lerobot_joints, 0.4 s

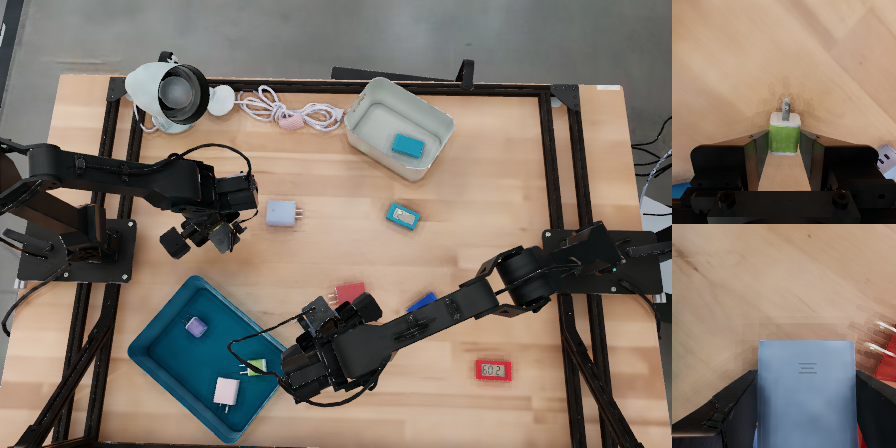R joints 26 141 117 -60 27 75, -137 28 31, 37 29 -88, 61 -79 0, 45. L joints 12 86 42 -44 1 60, 43 241 25, 0 -1 -100, 66 -75 1, 26. Camera -229 -3 999, 28 1 -96, 2 -100 -1
{"right_j1.pos": 26.1, "right_j2.pos": 141.1, "right_j3.pos": 117.3, "right_j4.pos": -59.5, "right_j5.pos": 26.7, "right_j6.pos": 75.2, "right_grip.pos": 56, "left_j1.pos": 12.2, "left_j2.pos": 86.2, "left_j3.pos": 41.6, "left_j4.pos": -44.4, "left_j5.pos": 0.6, "left_j6.pos": 59.7, "left_grip.pos": 33}

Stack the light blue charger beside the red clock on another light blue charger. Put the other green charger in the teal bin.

{"right_j1.pos": 22.0, "right_j2.pos": 135.9, "right_j3.pos": 114.6, "right_j4.pos": -57.1, "right_j5.pos": 24.1, "right_j6.pos": 62.8, "right_grip.pos": 0, "left_j1.pos": 6.4, "left_j2.pos": 78.7, "left_j3.pos": 47.9, "left_j4.pos": -58.5, "left_j5.pos": 0.6, "left_j6.pos": 52.2, "left_grip.pos": 0}
